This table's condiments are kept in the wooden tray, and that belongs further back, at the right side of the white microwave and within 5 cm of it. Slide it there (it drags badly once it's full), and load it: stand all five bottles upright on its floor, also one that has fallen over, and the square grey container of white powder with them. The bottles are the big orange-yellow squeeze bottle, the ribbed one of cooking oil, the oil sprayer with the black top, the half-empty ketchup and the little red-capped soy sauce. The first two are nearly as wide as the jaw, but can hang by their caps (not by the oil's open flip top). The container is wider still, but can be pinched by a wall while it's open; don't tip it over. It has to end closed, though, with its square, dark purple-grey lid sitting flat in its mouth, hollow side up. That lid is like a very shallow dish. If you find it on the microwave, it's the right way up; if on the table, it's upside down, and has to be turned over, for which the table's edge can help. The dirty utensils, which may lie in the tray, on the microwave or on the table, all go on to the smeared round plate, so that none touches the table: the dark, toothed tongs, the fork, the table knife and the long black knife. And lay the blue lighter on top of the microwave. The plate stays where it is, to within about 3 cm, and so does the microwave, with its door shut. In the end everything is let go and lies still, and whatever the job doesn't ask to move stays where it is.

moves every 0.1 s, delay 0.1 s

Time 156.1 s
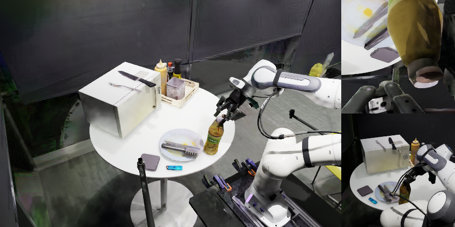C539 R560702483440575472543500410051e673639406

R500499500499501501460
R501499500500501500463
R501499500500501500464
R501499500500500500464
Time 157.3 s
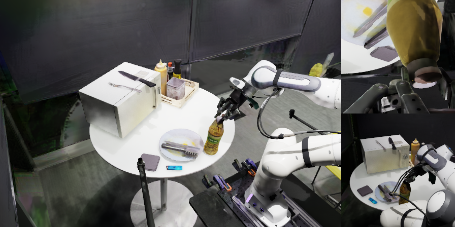C539 R560702483439574472543500410037e673639406

R501460500
R501448501
R502446501
R502448501
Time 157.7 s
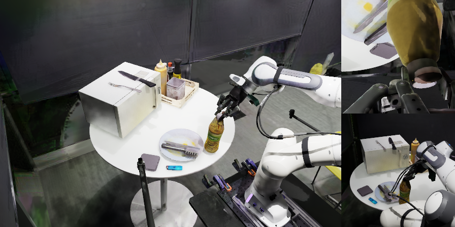C539 R560696483440575472543501410037e672638405

R502460500
R502470498
R501477497
R501480497
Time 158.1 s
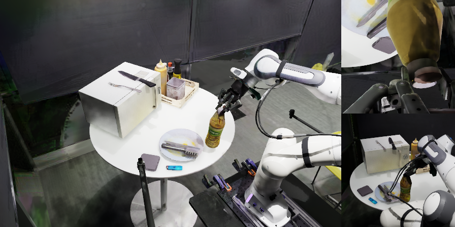C539 R560690484440575472543501410037e671638404

R501481497
R501481497
R500482498
R499487498
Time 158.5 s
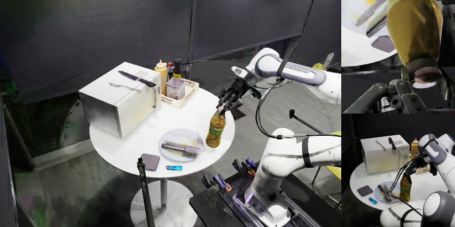C539 R561688483440575472543500410037e672638404

R498492498
R498498499
R498501499
R499503501
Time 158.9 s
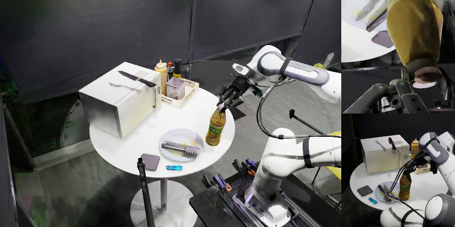C539 R560684483439574472543500410037e673640404

R500503501
R501503502
R501503502
R501503502
R501503502
R501503502
R500502501
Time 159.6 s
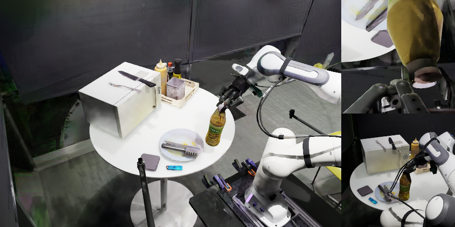C539 R560684483439574471543500410037e673640405

R500502501
R500502501
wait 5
R498496511501504500490
R495493521501509500490
R492492535500514500490
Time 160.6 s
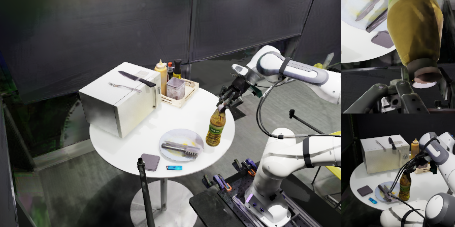C539 R560685484439574472542500409037e673639405

R490492544500519500490
R490493544499518499490
R490496546498520499490
R490499548498521499490
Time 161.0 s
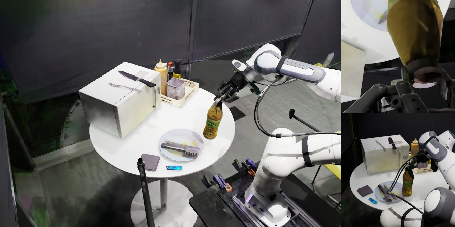C539 R557683494435574483528502404037e670636407

R491500546498520499490
R491501548499520499490
R492501549499521499490
R493500547499520500490
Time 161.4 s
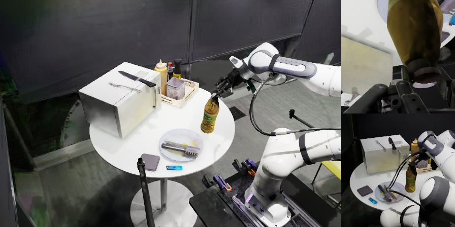C539 R554684507433574495509501400037e664630409

R493500548499521500490
R494500550498521499490
R495500547499520499490
R495500549499520499490
